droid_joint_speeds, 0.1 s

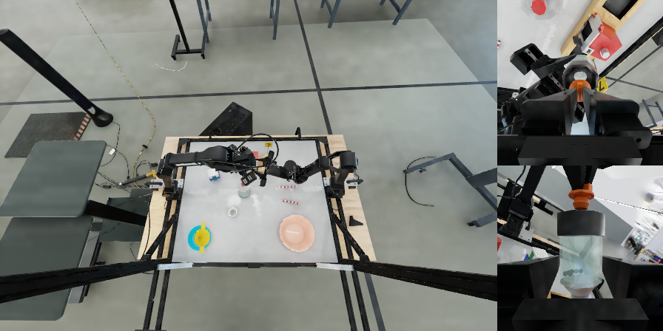R joints -9 103 34 73 7 148, 96 -2 198, 28 96 7, 81 -27 52, 48. L joints 0 111 119 -77 -24 -26, 60 32 270, 40 -36 -85, 83 53 17, 6. Camera -295 0 1026, 42 2 -91, 0 -100 -3

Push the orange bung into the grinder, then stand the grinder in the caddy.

[0.00, 0.00, 0.00, 0.00, 0.00, 0.00, 0.92, 0.04, -0.03, -0.17, 0.15, 0.01, 0.04, 1.00]
